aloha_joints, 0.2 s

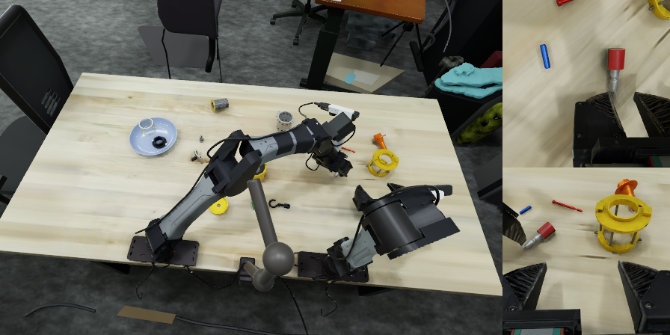R joints -66 86 18 12 -66 -53, 254 -390 61, 93 17 -34, 18 -98 -1, 92. L joints -55 143 125 -44 12 -22, 315 -274 43, 9 -51 -86, -60 -71 36, 31. Camera -170 -8 846, 50 3 -87, 9 -100 2
[-0.966, 2.490, 2.188, -0.763, 0.216, -0.391, 0.33, -1.146, 1.496, 0.322, 0.201, -1.146, -0.925, 0.99]

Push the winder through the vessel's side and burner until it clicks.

[-0.970, 2.518, 2.142, -0.721, 0.220, -0.365, 0.32, -1.146, 1.496, 0.322, 0.201, -1.146, -0.925, 1.00]
